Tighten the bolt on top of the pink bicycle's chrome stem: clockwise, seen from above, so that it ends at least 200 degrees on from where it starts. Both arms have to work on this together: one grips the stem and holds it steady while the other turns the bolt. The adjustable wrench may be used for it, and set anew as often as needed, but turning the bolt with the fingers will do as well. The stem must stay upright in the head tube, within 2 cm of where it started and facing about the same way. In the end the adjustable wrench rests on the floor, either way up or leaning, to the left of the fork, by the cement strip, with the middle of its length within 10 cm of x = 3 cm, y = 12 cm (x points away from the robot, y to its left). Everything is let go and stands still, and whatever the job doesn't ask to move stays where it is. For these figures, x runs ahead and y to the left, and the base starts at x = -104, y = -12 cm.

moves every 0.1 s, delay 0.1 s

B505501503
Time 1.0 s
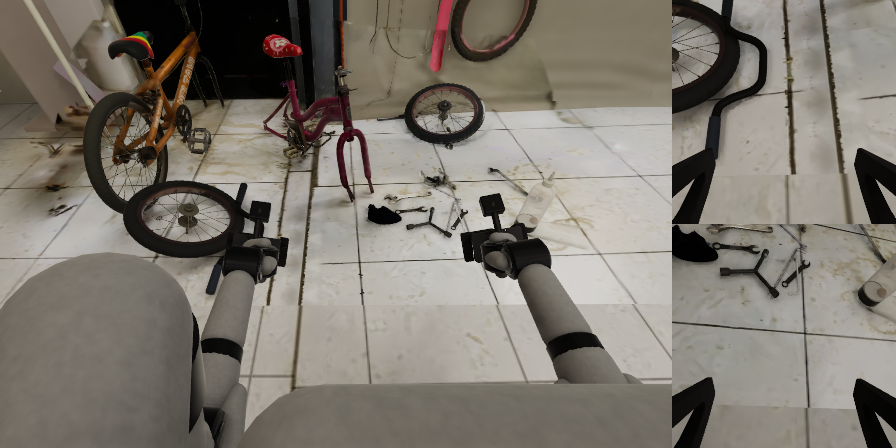C546 R584656383514565574597478501089e573603266 L446658383489567574598519497089e455604266

R503498501 L500503498 B510501501
R504498501 L499503498 B515502500
R503499501 L499503499 B518503500
L499503499 B519503501
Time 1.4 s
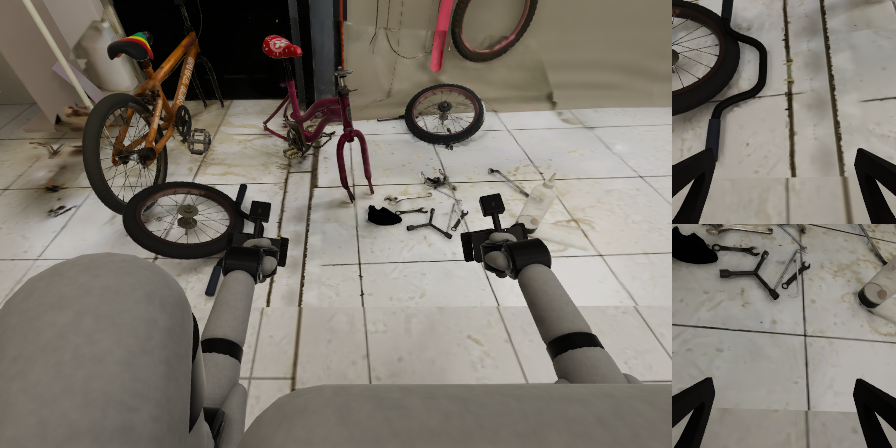C546 R584656383514565574597478501089e573603266 L446658383489567574598519497089e455604266

L500502499 B519503500
B519503500
B519503500
B519504500
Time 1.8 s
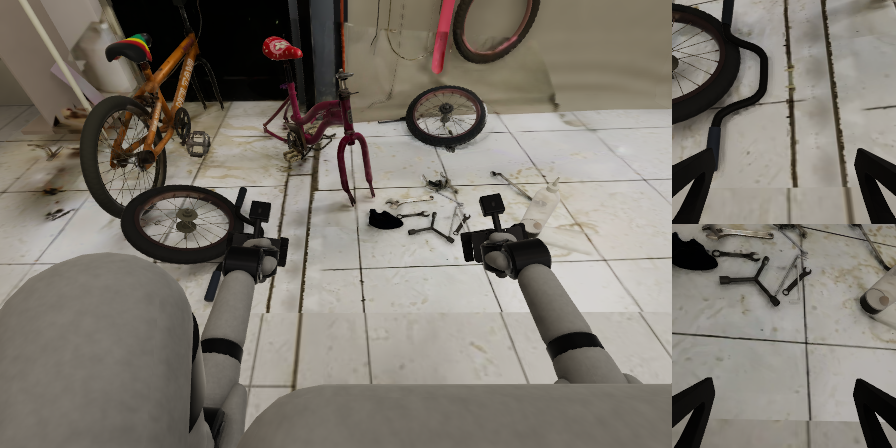C546 R584656383514565574597478501089e573603266 L446658383489567574598519497089e455604266

B519504500
B519504500
B519503500
B519503500
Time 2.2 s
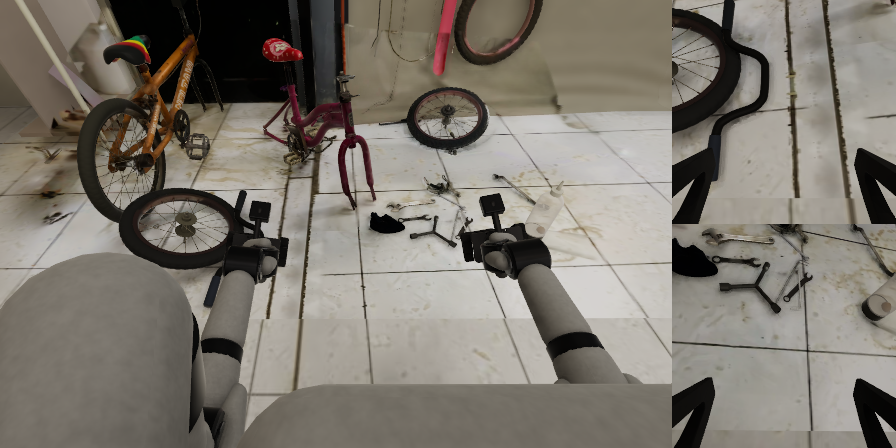C546 R584656383514565574597478501089e573603266 L446658383489567574598519497089e455604266

B519503500
B519503500
B519503500
B519503500
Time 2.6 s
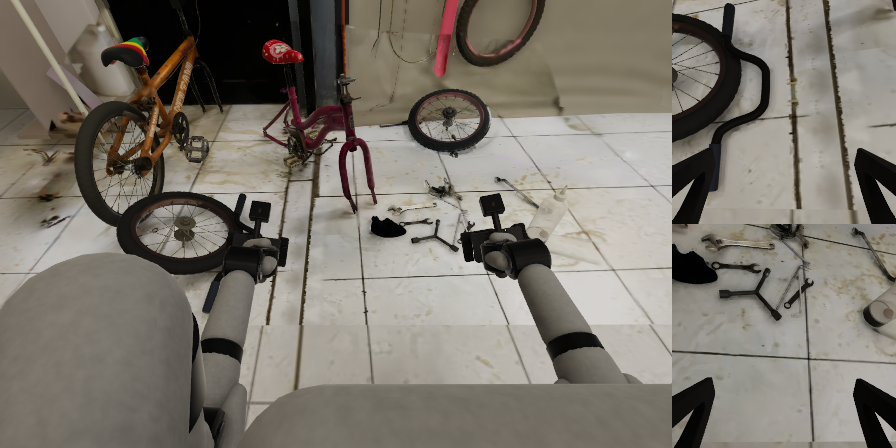C546 R584656383514565574597478501089e573603266 L446658383489567574598519497089e455604266

B519503500
B519503500
B519504500
B519504500
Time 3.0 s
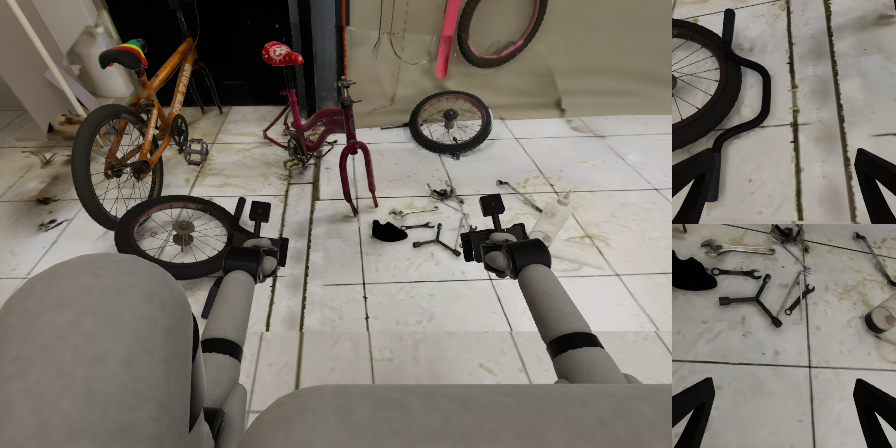C546 R584656383514565574597478501089e573603266 L446658383489567574598519497089e455604266

B519504500
B519503500
B519503500
B519503500
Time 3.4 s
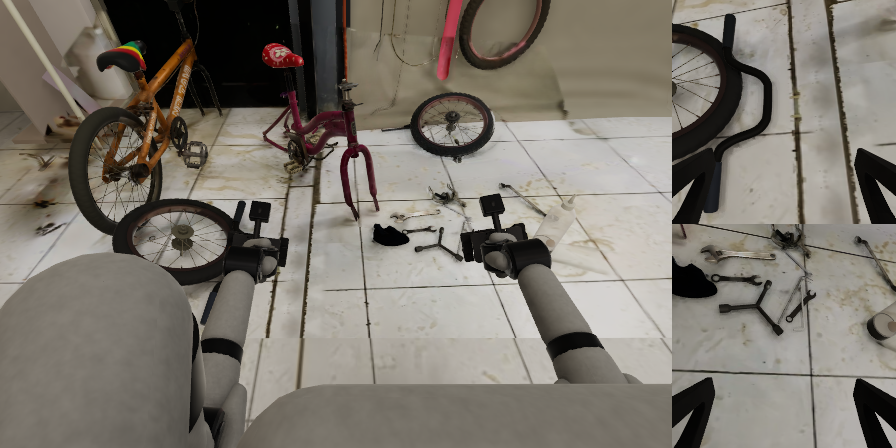C546 R584656383514565574597478501089e573603266 L446658383489567574598519497089e455604266

B519503500
B519503500
B519503500
B519503500
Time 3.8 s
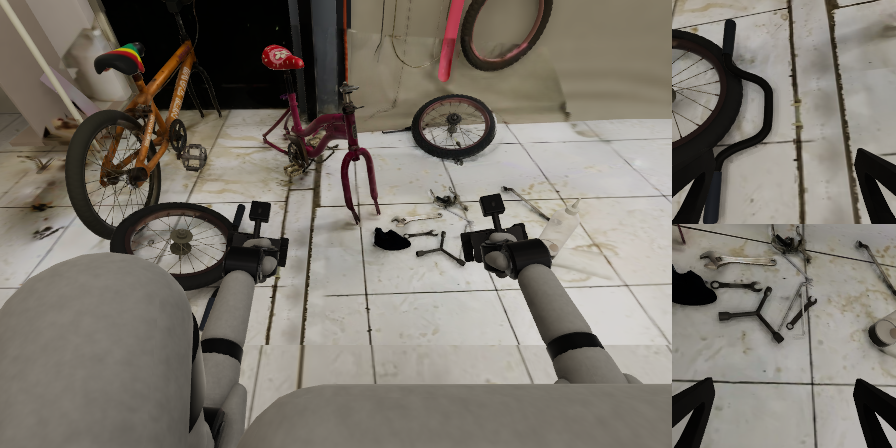C546 R584656383514565574597478501089e573603266 L446658383489567574598519497089e455604266

B519503500
B519504500
B519504500
B519504500
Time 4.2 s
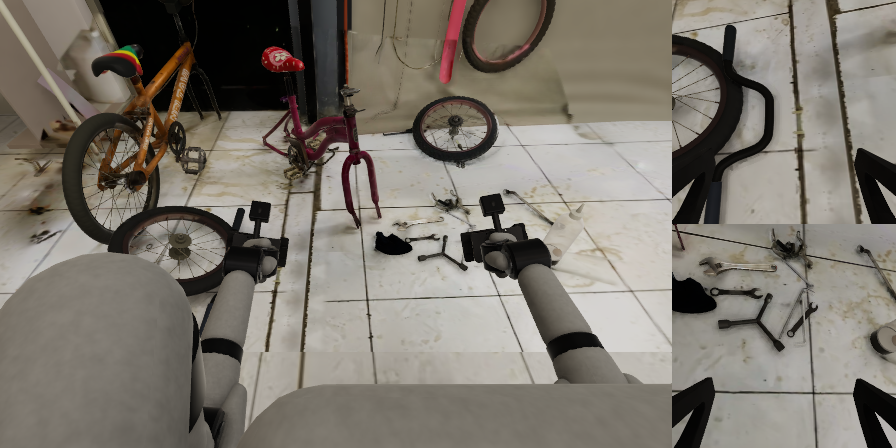C546 R584656383514565574597478501089e573603266 L446658383489567574598519497089e455604266

B519503500
B519503500
B519503500
B519503500
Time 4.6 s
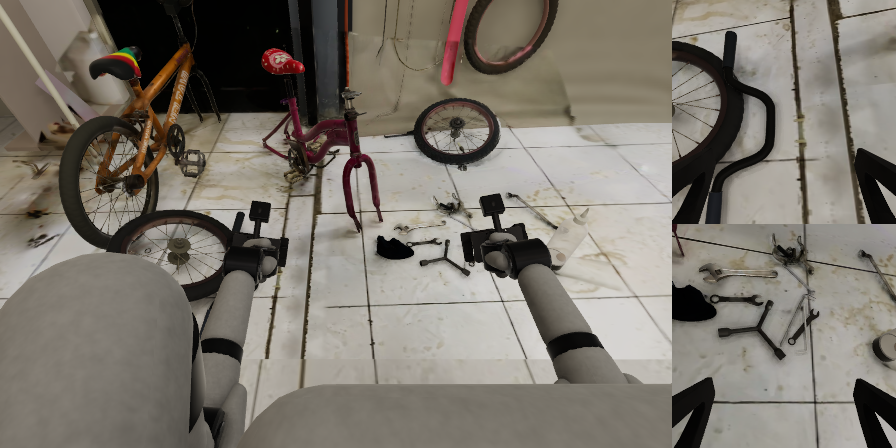C546 R584656383514565574597478501089e573603266 L446658383489567574598519497089e455604266

B519503500
B519503500
B519503500
B519503500
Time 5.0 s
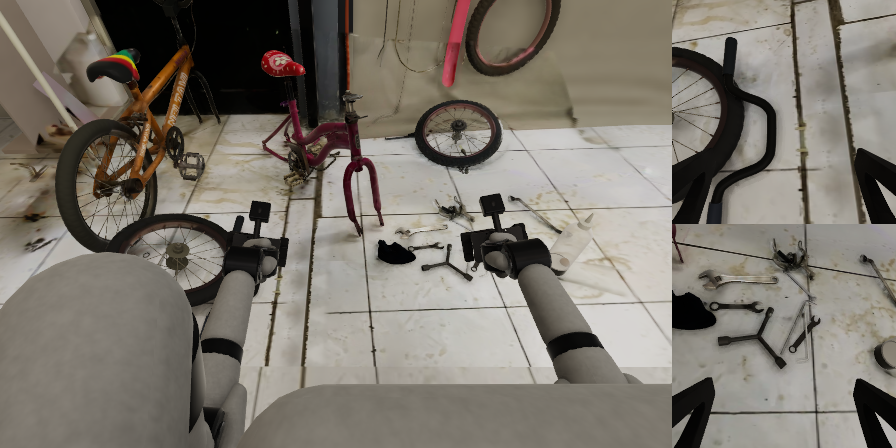C546 R584656383514565574597478501089e573603266 L446658383489567574598519497089e455604266

B519504500
B519504500
B519504500
B519503500
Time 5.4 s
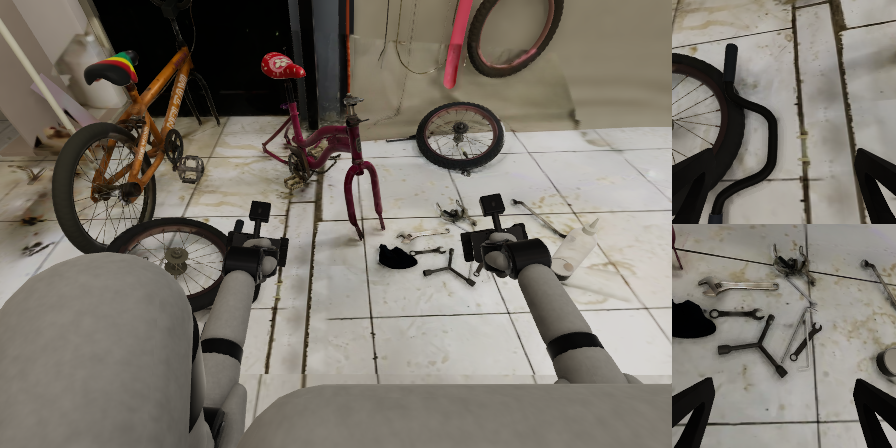C546 R584656383514565574597478501089e573603266 L446658383489567574598519497089e455604266

B519503500
B519503500
B519503500
B519503500
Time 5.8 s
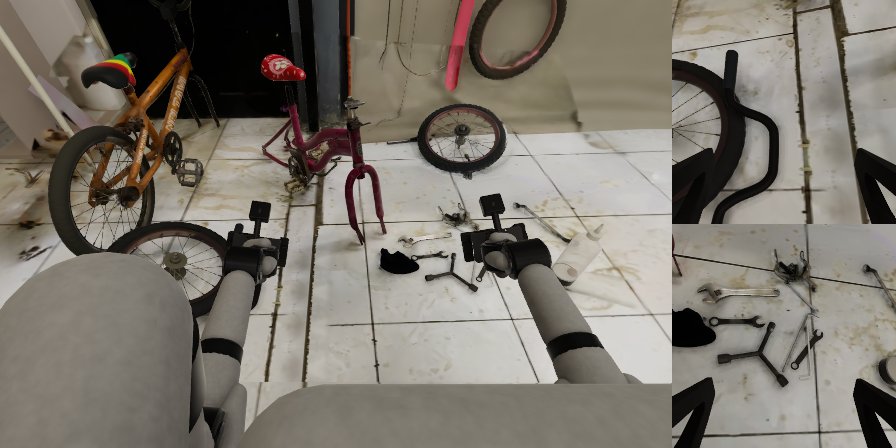C546 R584656383514565574597478501089e573603266 L446658383489567574598519497089e455604266

B519503500
B519503500
B519504500
B519504500
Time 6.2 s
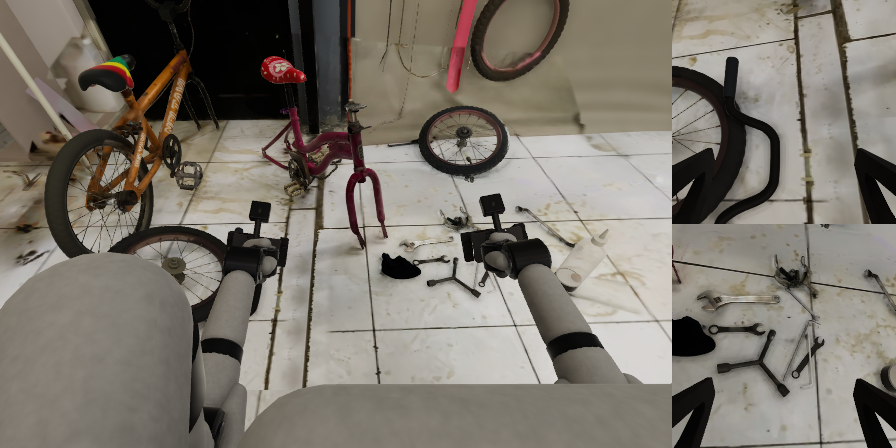C546 R584656383514565574597478501089e573603266 L446658383489567574598519497089e455604266

B519504500
B519503500
B519503500
B519503500
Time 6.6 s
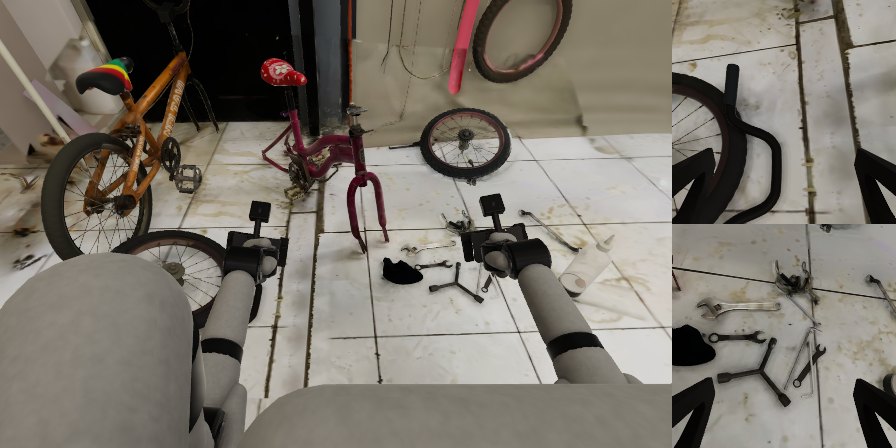C546 R584656383514565574597478501089e573603266 L446658383489567574598519497089e455604266

B519503500
B519503500
B519503500
B519503500
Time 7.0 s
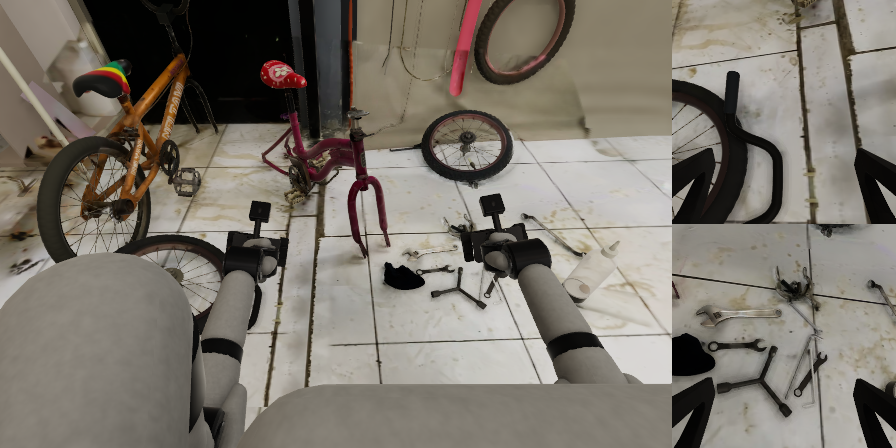C546 R584656383514565574597478501089e573603266 L446658383489567574598519497089e455604266

B519503500
B519504500
B519504500
B519504500
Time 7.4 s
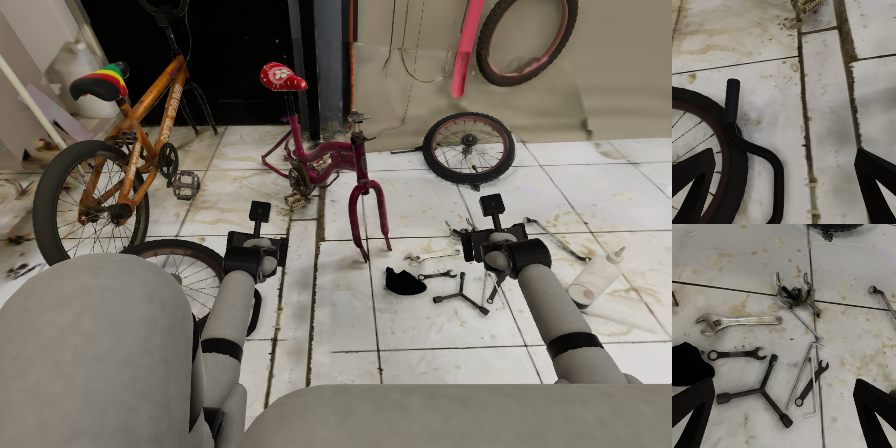C546 R584656383514565574597478501089e573603266 L446658383489567574598519497089e455604266

B519503500
B519503500
B519503500
B519503500
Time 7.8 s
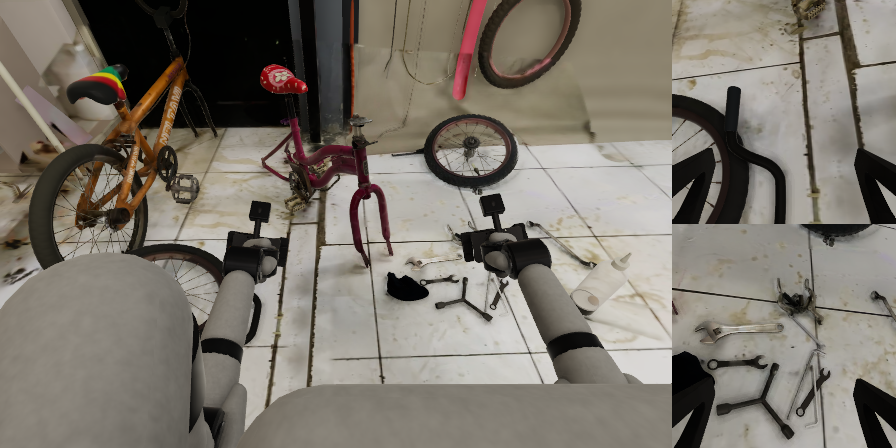C546 R584656383514565574597478501089e573603266 L446658383489567574598519497089e455604266

B519503500
B519503500
B519503500
B519503500
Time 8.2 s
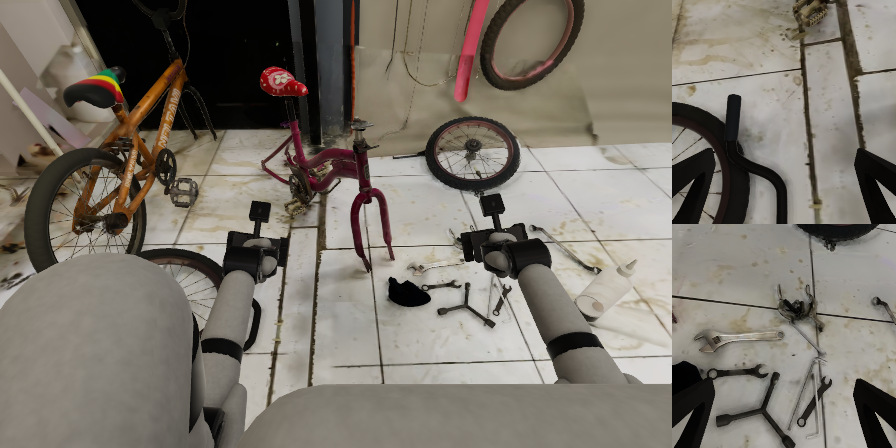C546 R584656383514565574597478501089e573603266 L446658383489567574598519497089e455604266

B519504500
B519504500
B519504500
B519503501
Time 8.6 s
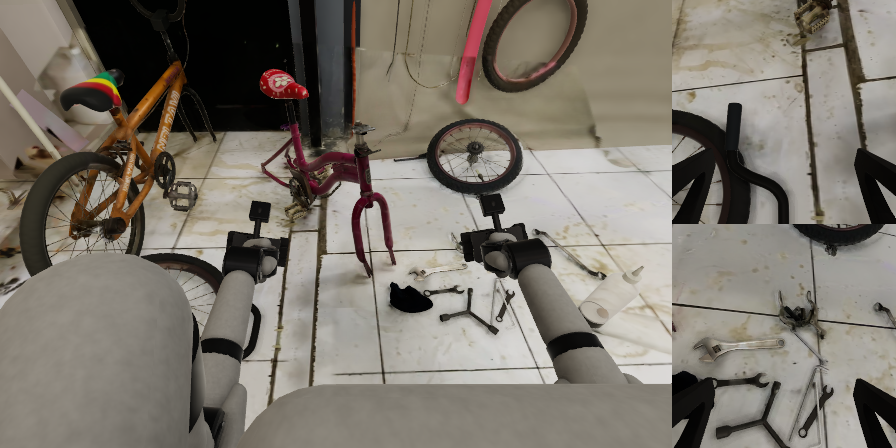C546 R584656383514565574597478501089e573603266 L446658383489567574598519497089e455604266

B519503500
B519503500
B519503500
B519503500
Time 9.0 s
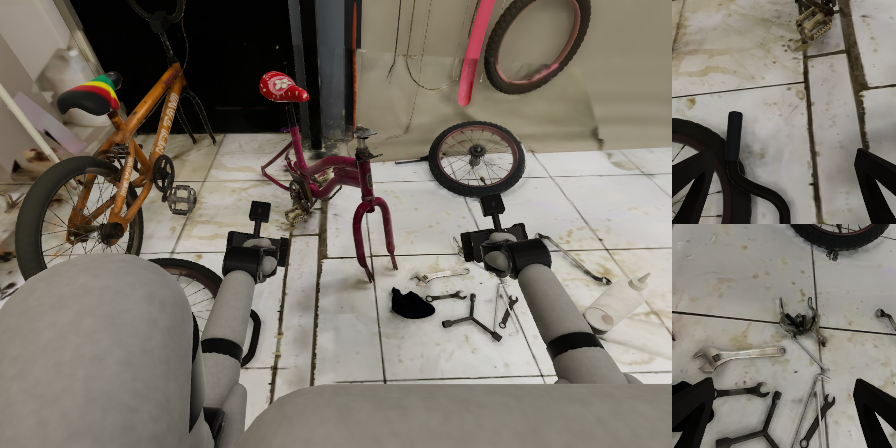C546 R584656383514565574597478501089e573603266 L446658383489567574598519497089e455604266

B519503500
B519503500
B519504500
B519504500
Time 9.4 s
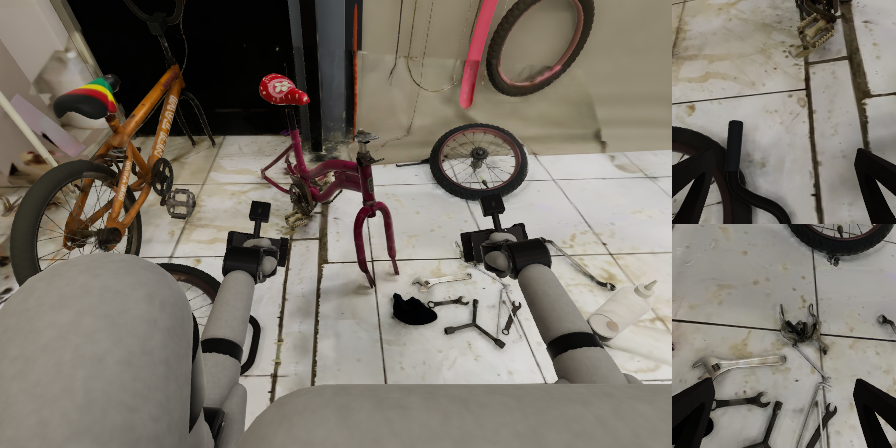C546 R584656383514565574597478501089e573603266 L446658383489567574598519497089e455604266

B519504500
B519503500
B519503500
B519503500
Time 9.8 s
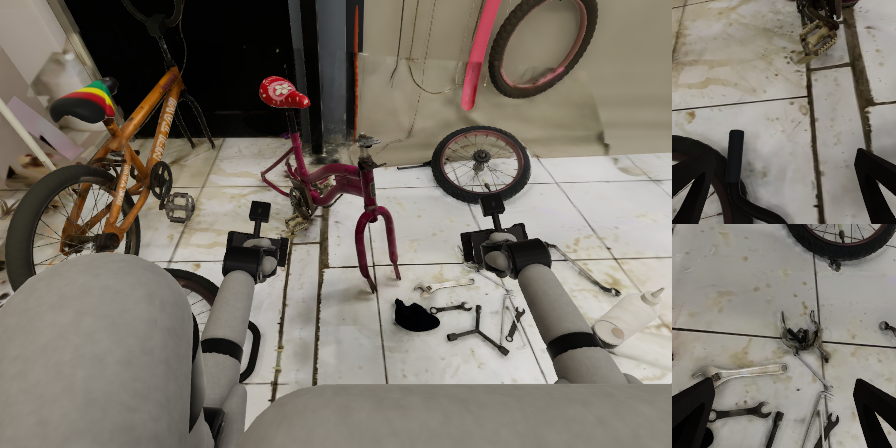C546 R584656383514565574597478501089e573603266 L446658383489567574598519497089e455604266

B519503500
B519503500
B519503500
B519503500
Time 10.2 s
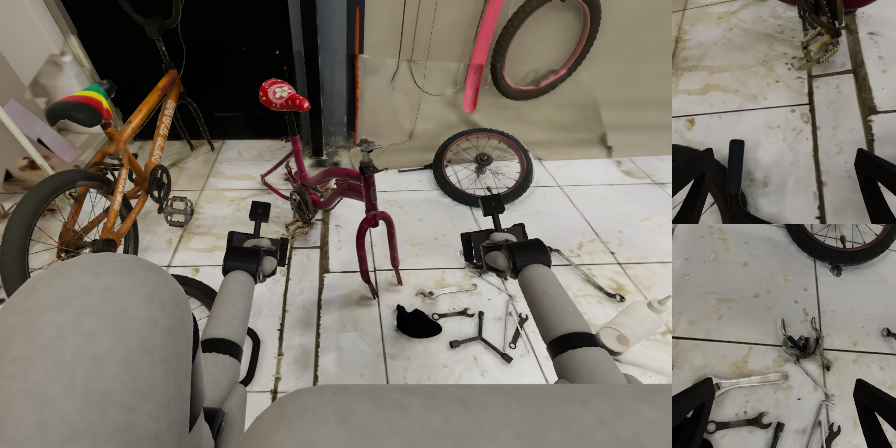C546 R584656383514565574597478501089e573603266 L446658383489567574598519497089e455604266

B519503500
B519503500
B519504500
B519504500
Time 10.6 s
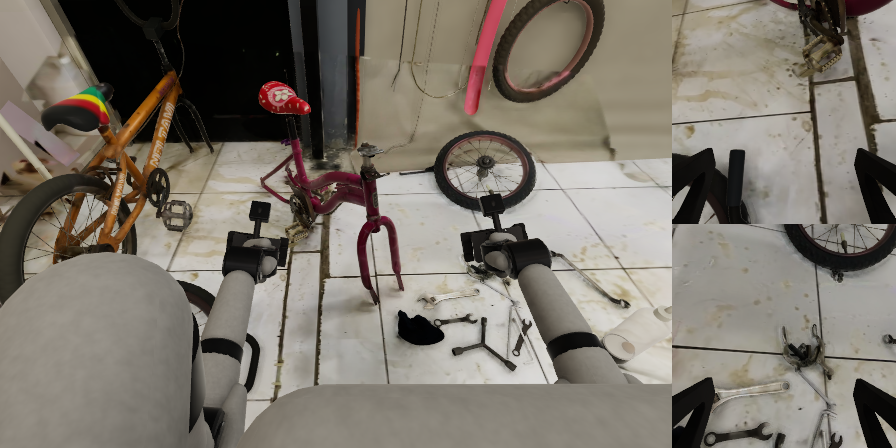C546 R584656383514565574597478501089e573603266 L446658383489567574598519497089e455604266

B519504500
B519503500
B519503500
B519503500
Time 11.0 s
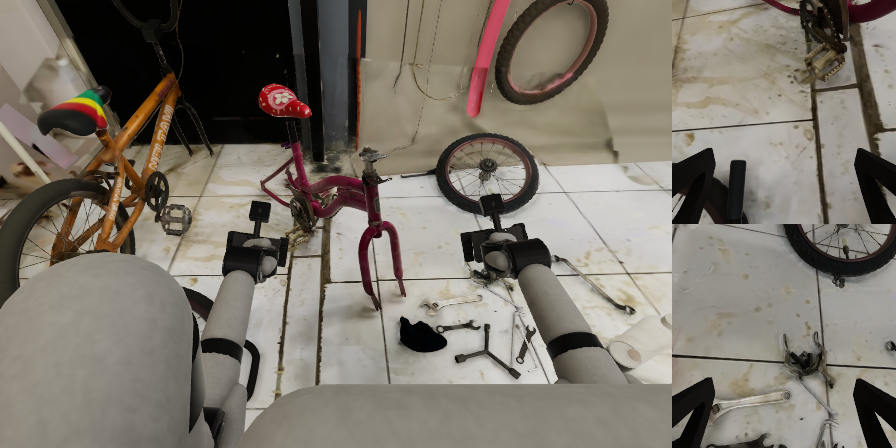C546 R584656383514565574597478501089e573603266 L446658383489567574598519497089e455604266

B519503500
B519503500
B519503500
B519503500
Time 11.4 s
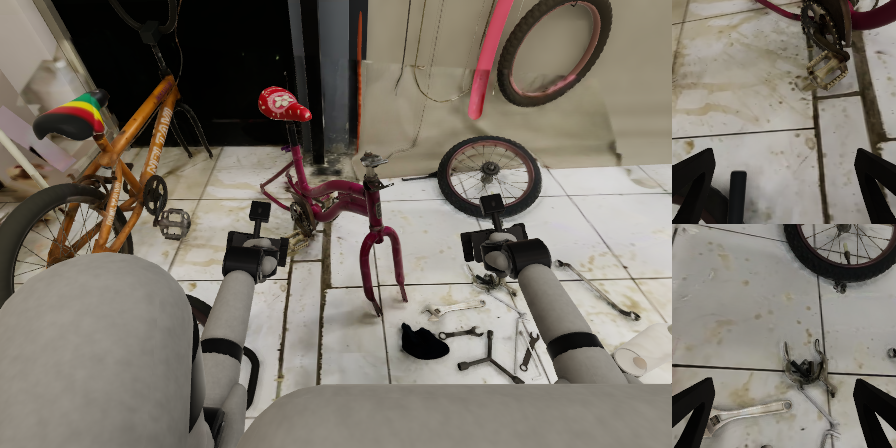C546 R584656383514565574597478501089e573603266 L446658383489567574598519497089e455604266

B519504500
B519504500
B519504500
B519503500
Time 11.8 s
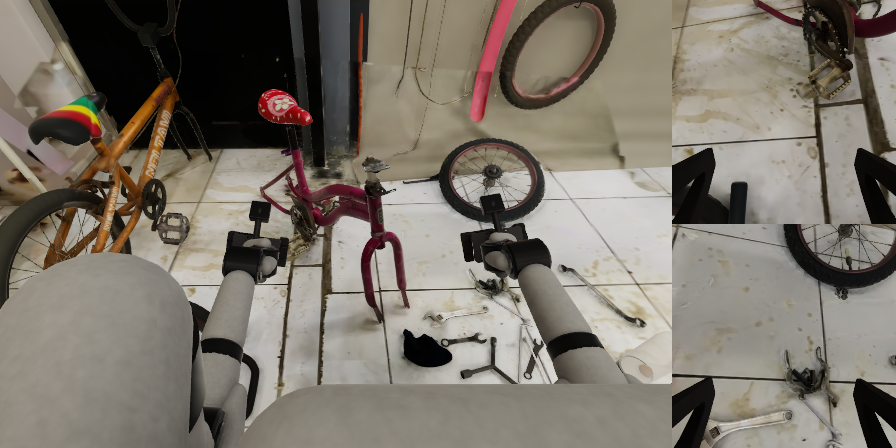C546 R584656383514565574597478501089e573603266 L446658383489567574598519497089e455604266

B519503500
B519503500
B519503500
B519503500
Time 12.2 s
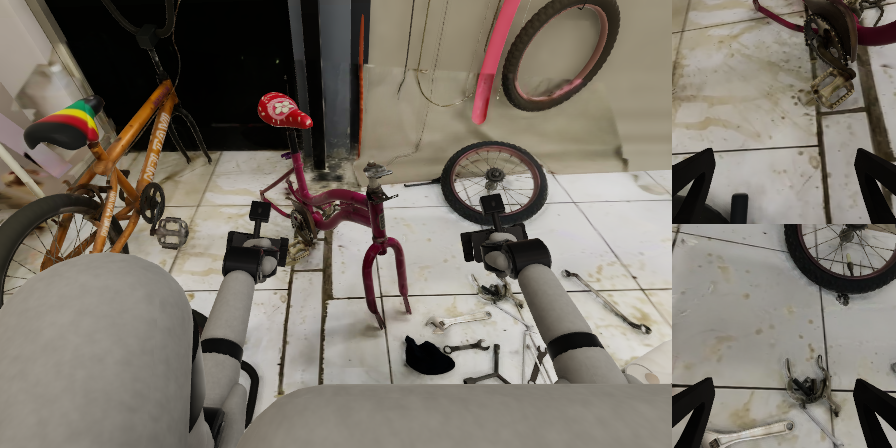C546 R584656383514565574597478501089e573603266 L446658383489567574598519497089e455604266

B519503500
B519503500
B519503500
B519504500
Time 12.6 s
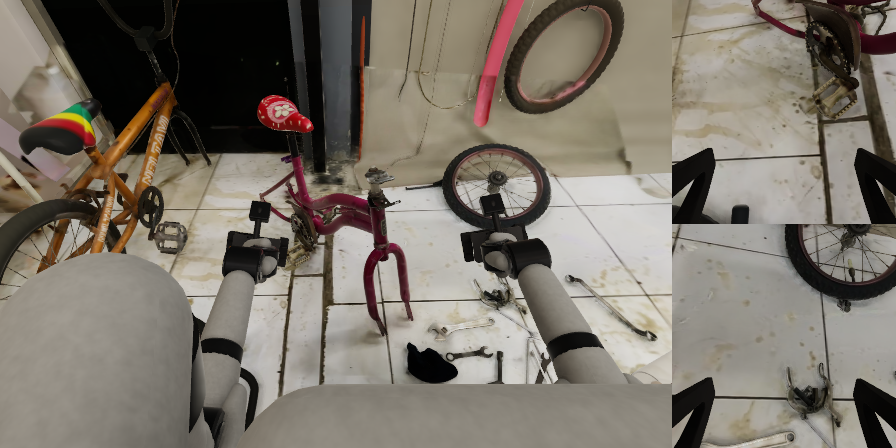C546 R584656383514565574597478501089e573603266 L446658383489567574598519497089e455604266

B519504500
B519504500
B519503500
B519503500
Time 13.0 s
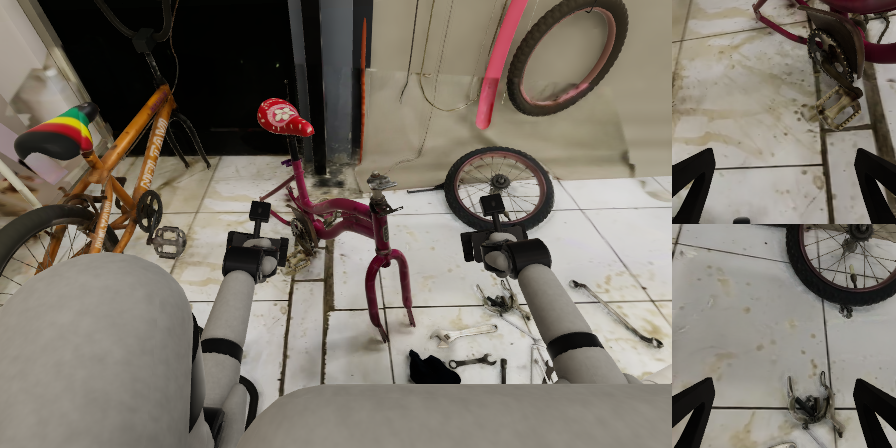C546 R584656383514565574597478501089e573603266 L446658383489567574598519497089e455604266

B519503500
B519503500
B519503500
B519503500
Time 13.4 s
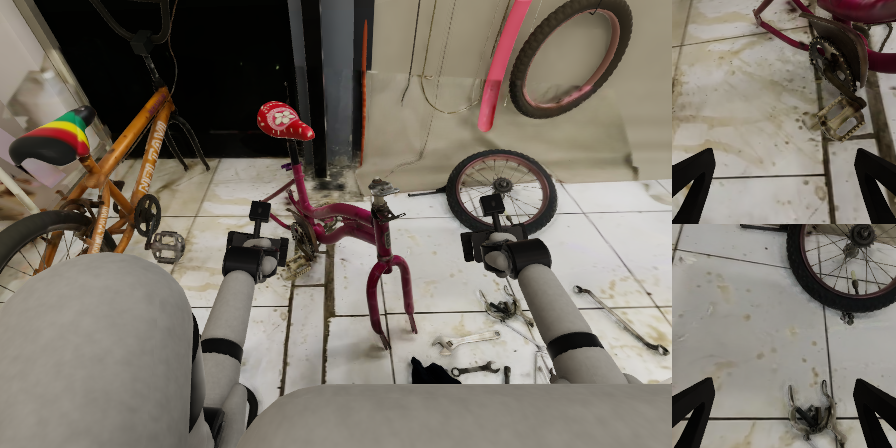C546 R584656383514565574597478501089e573603266 L446658383489567574598519497089e455604266

B519503500
B519503500
B519504500
B519504500
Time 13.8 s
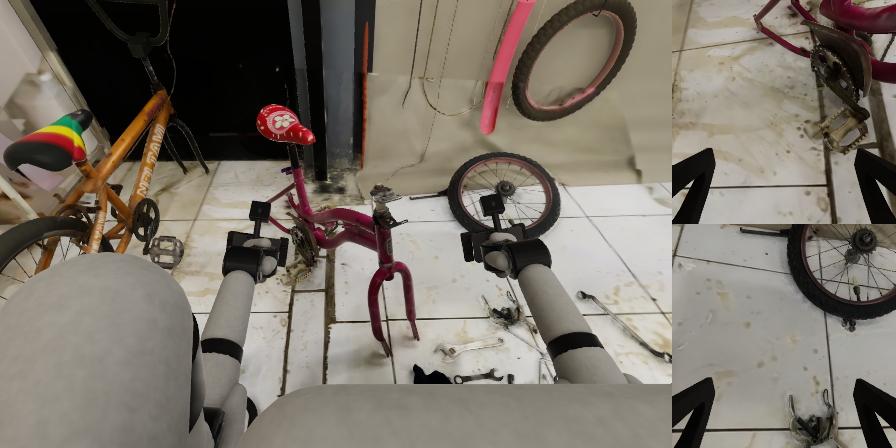C546 R584656383514565574597478501089e573603266 L446658383489567574598519497089e455604266

B519504500
B514503500
B509502500
hold
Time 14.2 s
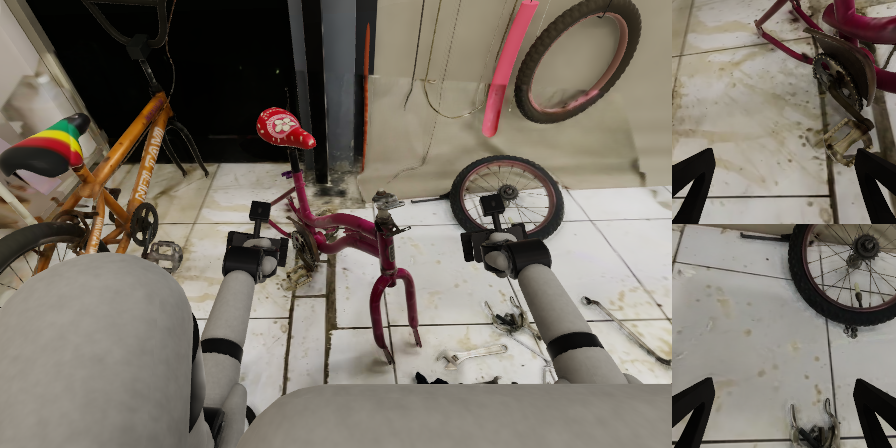C546 R584656383514565574597478501089e573603265 L446658383489567574598519497089e455604265

hold
hold
hold
R488486498498492502495 L511493496502506495500
R477472497495484504495 L521485493505512490500
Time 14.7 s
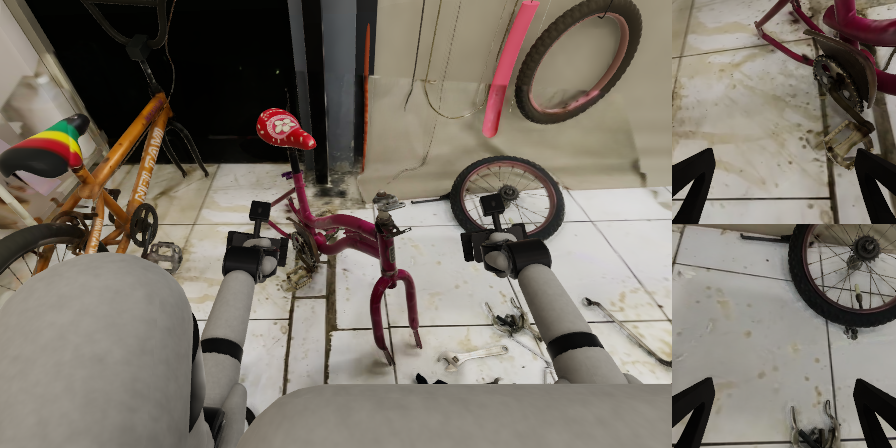C546 R584656382512566574598478503088e575602266 L447657383491566574598518496089e454604265

R473463498495481505491 L526482490506515487491
R474465498495481505494 L526486487505516487491
R475467497494481504490 L524486488505515488491
R474466496494481504494 L523483489506515488500
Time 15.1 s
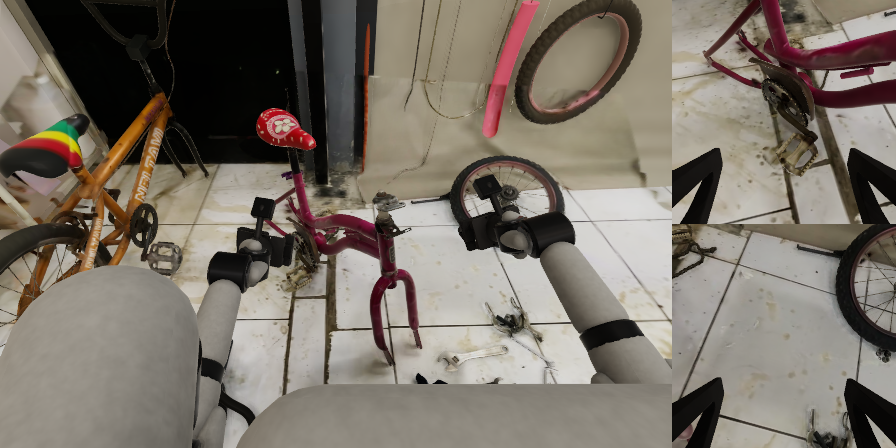C546 R575644382491571570596486526078e583599265 L457651380515561578598504478080e449605258

R474464497495481504491 L525482489506515487493
R475464497495481504494 L524483489505515487495
R474465496494481505490 L526483489505515487492
R474464497494481505494 L525481490506515487495
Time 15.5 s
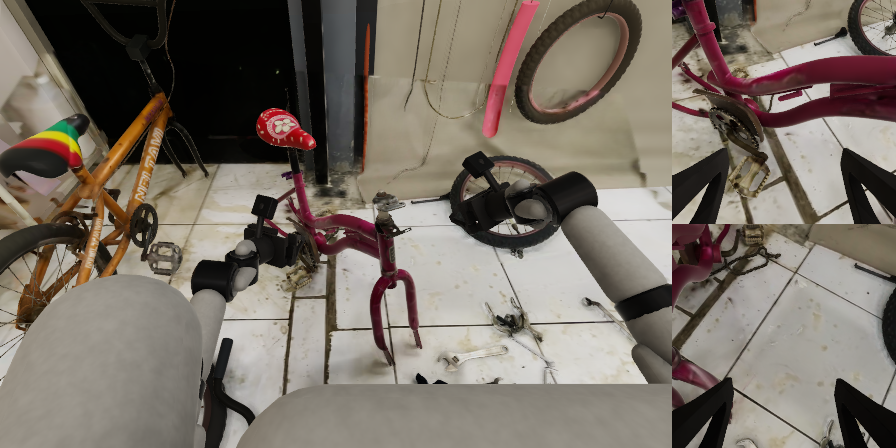C546 R563631380468574559585496552065e593590269 L467643377542549576590489457071e445604253

R475463497495481504491 L525481490506515487493
R475463497495482504494 L525482489506514488495
R476466497495482504491 L525482490506514488492
R474466497495481505494 L524484490505515487495
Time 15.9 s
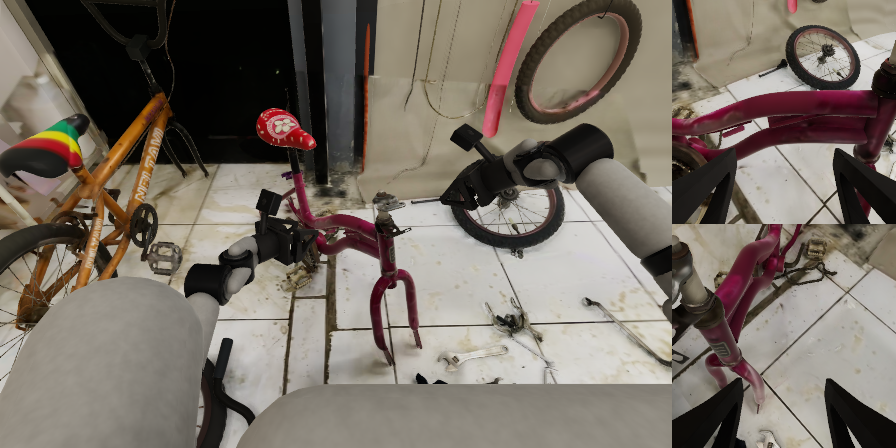C546 R552616379448575541568507573052e599578277 L478634374565533568576480438061e443603252

R472470499495481505491 L524487492505515487493
R471475501495481505494 L525484496506515487495
R460487505497484504493 L534482501506516487494
R448496508500487504500 L542483504506516488500
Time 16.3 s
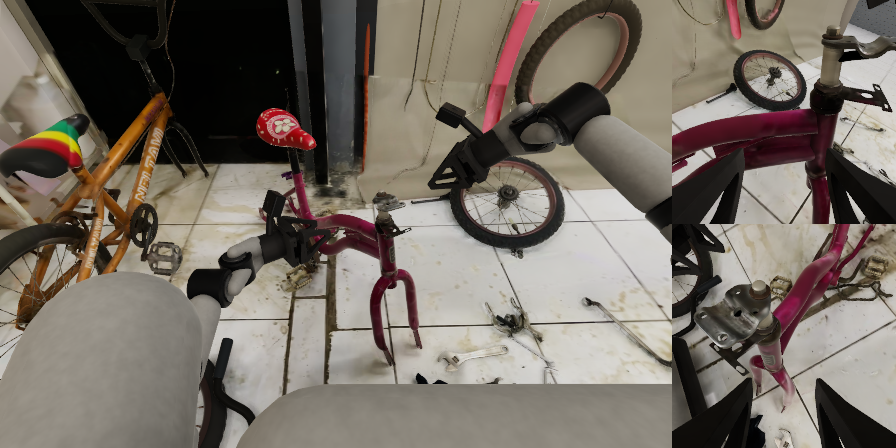C546 R540606378434574516544519588039e597566287 L489629370584514552553472420051e444603256

R441505508500487504494 L547485510507517488495
R443512508499488504500 L546489514507517488500
R466508505499493502500 L527492511504510494500
R484499502501497501500 L511492505502503498500
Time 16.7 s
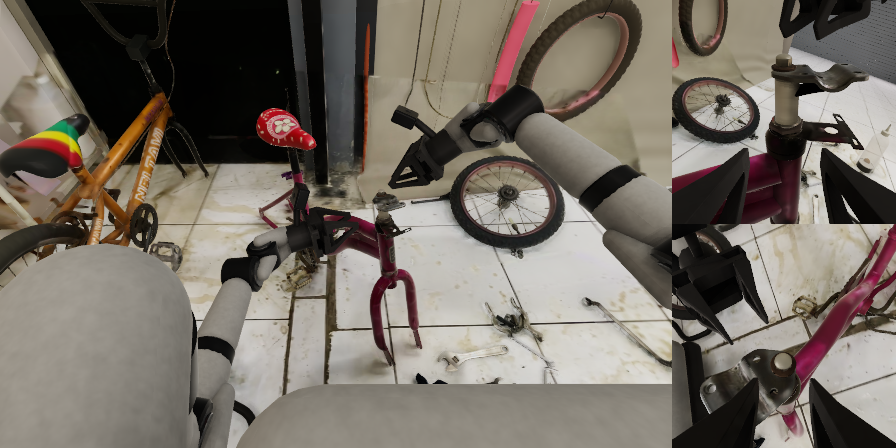C546 R521609381429570504529523593032e586566295 L505626372595496532530471409045e451601268

R498496501 L501497501
R501498502
hold
hold
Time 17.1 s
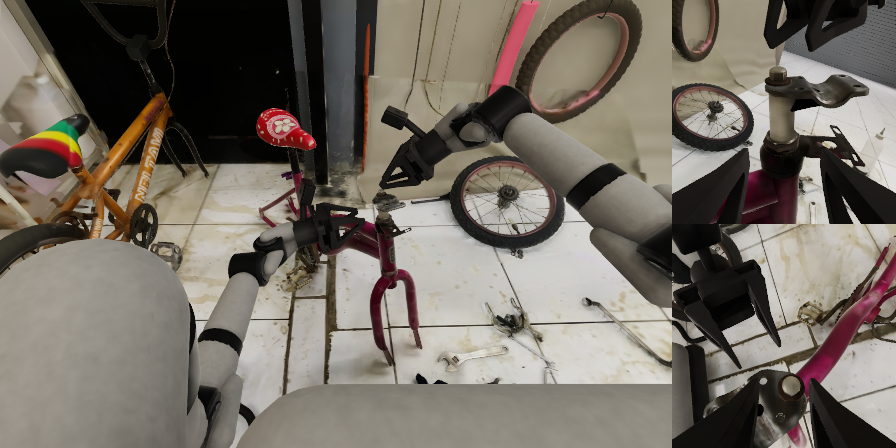C546 R518609381429570503527523594032e584566297 L507625373595494530528472408045e453601271

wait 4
R498502501 L511499505500500501494
R496504502 L521500508500499501494
R496503501 L520497507
R494503501500499500495 L518497505
R494503502500499500495 L515500506
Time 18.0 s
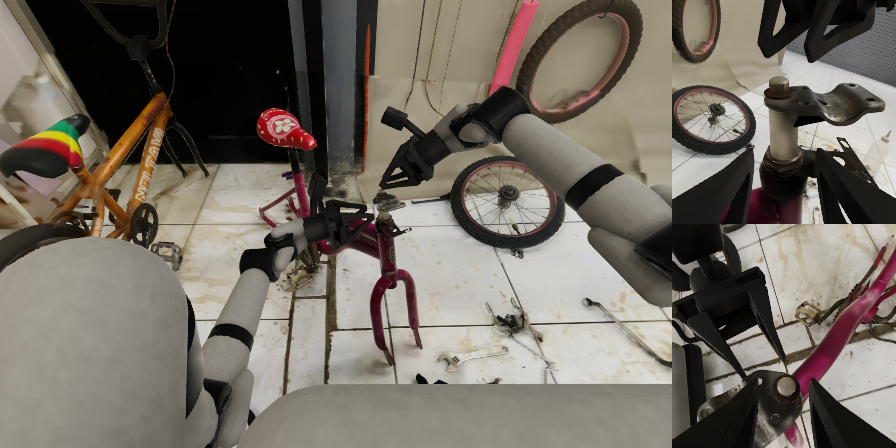C546 R518610382429570504527522594031e583566297 L513624375595495531529472408039e456601273

R494503502 L516500506
R495502500 L514497504
R496503499 L510497503
R496504499 L509499503
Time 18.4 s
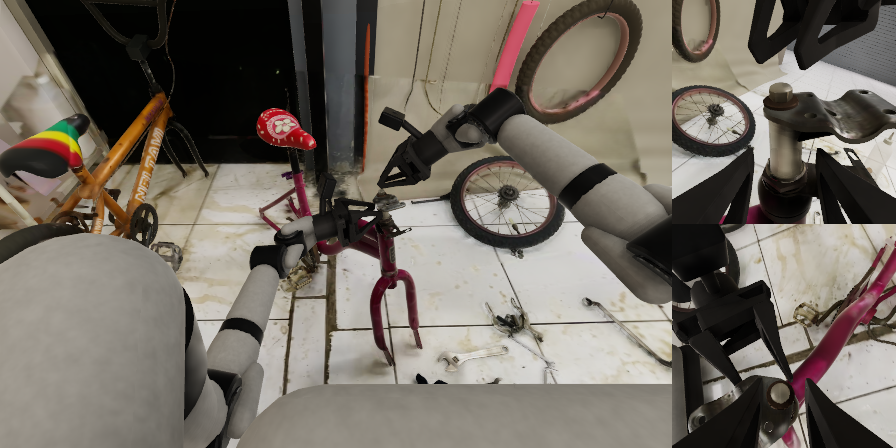C546 R517610383429570504527522594027e582566298 L517624377595495532529472408039e458600275

R496505499 L510500503
R496505499 L510499502
R497507498 L506498502501500500488
R498509497 L504499501501501500489
